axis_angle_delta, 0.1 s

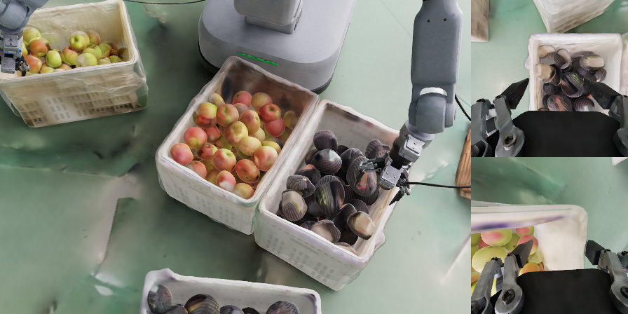R 470 -792 236, 25 -30 -92, 51 -76 39, 86. L 563 485 401, 34 -12 -93, -20 -98 6, 101. Camera 1193 262 1496, -48 -13 -86, -33 94 4

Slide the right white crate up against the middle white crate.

right position: -0.9 1.6 -0.8; rotation: 0.76 0.65 -0.03 2.0; gripper: 8.6
left position: 0.0 0.0 0.0
